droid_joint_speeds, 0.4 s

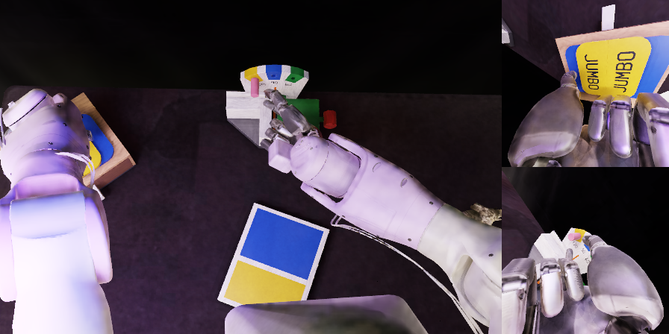R joints 74 -20 -3 65 46 -38 4, 627 22 129, 72 69 0, 0 0 100, 34, tips -57 -73 198, -51 -112 197, -28 -77 100, -9 -79 93, 10 -87 83. L joints 108 -10 -104 53 36 8 -21, 564 416 94, -6 -20 -98, 26 94 -21, 84, tips -64 50 198, -63 148 199, -23 75 103, -3 77 97, 16 85 87. Camera 172 64 1050, 33 -1 -95, -2 -100 0

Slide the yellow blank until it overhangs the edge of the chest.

[0.00, 0.00, 0.00, 0.00, 0.00, 0.00, 0.00, 0.62, 0.000, 0.000, 0.000, 0.000, 0.000, 0.000, 0.000, 0.000, 0.000, 0.000, 0.000, 0.000, 0.000, 0.000, 0.000, 0.25, 0.11, 0.00, 0.55, 0.01, -0.26, 0.11, 0.09, 0.000, 0.000, 0.000, 0.000, 0.000, 0.000, 0.000, 0.000, 0.000, 0.000, 0.000, 0.000, 0.000, 0.000, 0.000]
